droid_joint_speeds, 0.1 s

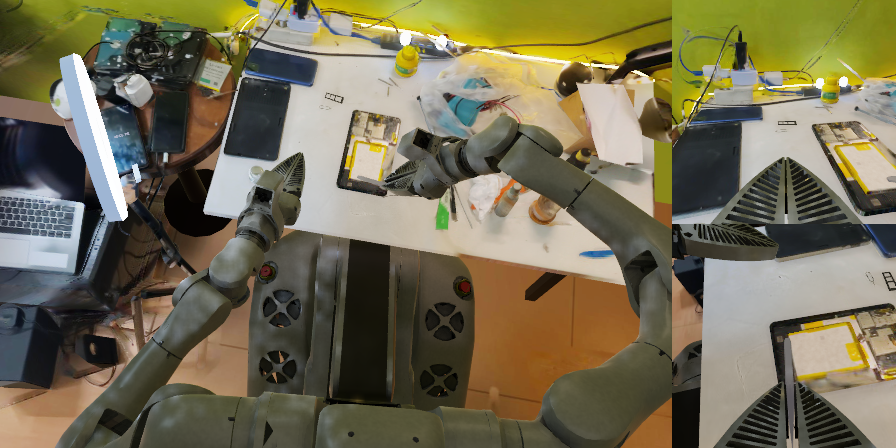R joints -20 -51 -73 -107 44 -54 37, 528 -31 49, 15 51 -85, 96 -28 0, 8. L joints 106 41 9 -132 -40 29 19, 557 161 68, 90 -24 -37, -26 -97 0, 0. Camera -24 49 1215, 36 2 -93, 8 -100 1

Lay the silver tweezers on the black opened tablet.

[0.18, 0.59, -0.18, 0.92, -0.26, 0.29, 0.27, 1.00, 0.00, 0.00, 0.00, 0.00, 0.00, 0.00, 0.00, 1.00]
